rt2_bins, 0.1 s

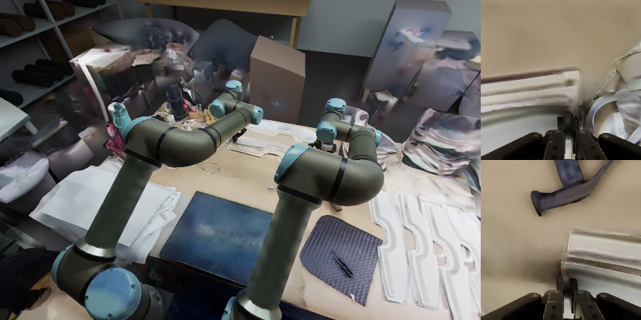R 826 -248 27, 0 0 -100, -11 99 0, 9. L 851 195 26, 0 0 -100, 19 98 0, 9. Camera -68 -112 866, 66 20 -72, 29 -96 0

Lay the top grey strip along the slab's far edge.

0 126 129 139 128 129 128 255 126 127 140 128 128 128 255
